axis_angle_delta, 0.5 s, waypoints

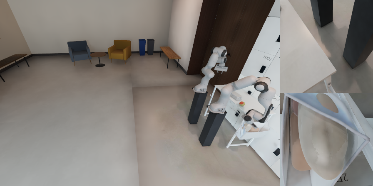R 306 -468 -54, 70 33 -63, -23 94 23, 77. L 385 471 213, -20 -38 -90, -84 54 -4, 39. Camera -1235 -1528 1206, 7 83 -56, 100 -9 0

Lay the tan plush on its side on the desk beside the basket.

right position: 4.1 3.0 -7.7; rotation: 0.92 -0.38 0.11 5.3; gripper: 7.8
left gripper: 4.0
